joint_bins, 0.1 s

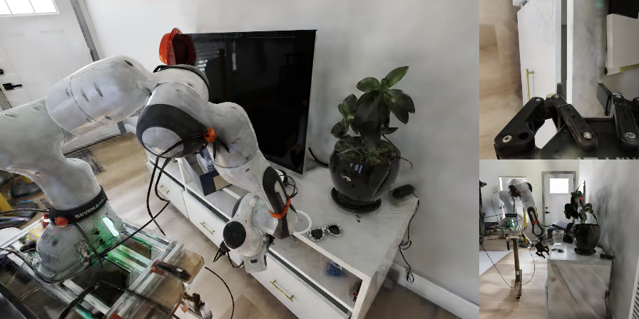R joints -73 69 17 -103 115 162 -76, 337 -384 396, 57 -1 -82, 79 -28 55, 50. Camera -203 -629 1168, 73 45 -52, 48 -88 -9

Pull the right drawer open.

136 135 123 138 143 128 121 145
